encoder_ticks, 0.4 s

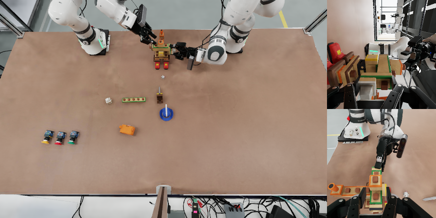R joints 76 -13 5 -151 115 174 -119, 130 -45 224, 2 70 -72, 100 -3 0, 45. L joints -35 23 -11 -156 -119 96 91, 132 54 142, -25 -97 -1, 1 -1 100, 63. Camera 826 28 928, -33 -2 -94, 0 100 -2
2912,1896,2106,326,3354,4031,693,45,1654,2315,1922,276,695,3137,3082,63

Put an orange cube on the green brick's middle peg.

2926,1857,2094,296,3325,4027,728,45,1654,2315,1922,276,695,3137,3082,23
